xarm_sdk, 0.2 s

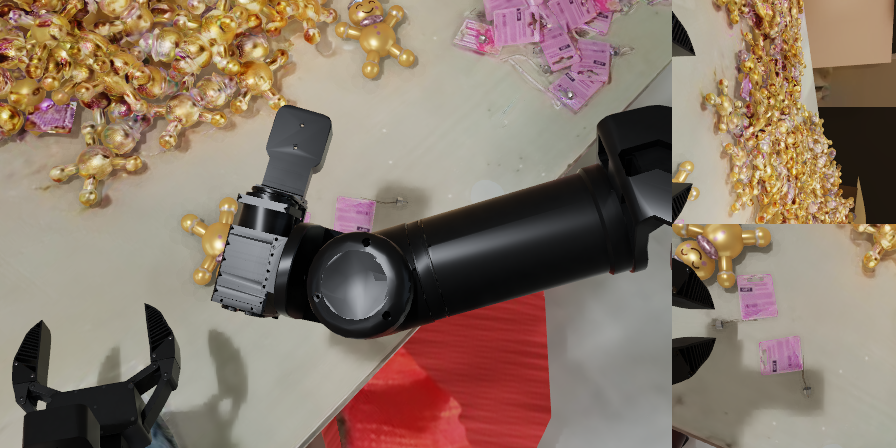R 477 23 87, 24 -16 -96, -56 -83 0, 23. L 478 223 140, 96 -16 -24, -16 -99 -1, 94. Camera 211 74 920, 33 -11 -94, -33 -94 0
right.set_servo_cartesian([477.5, 23.1, 86.6, -179.7, -17.0, -34.4])
right.set_gripper_position(210)
left.set_servo_cartesian([478.5, 222.8, 139.7, -178.7, -76.3, -10.6])
left.set_gripper_position(850)

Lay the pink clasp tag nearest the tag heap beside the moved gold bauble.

right.set_servo_cartesian([476.2, 24.8, 96.0, -179.6, -17.1, -34.5])
right.set_gripper_position(214)
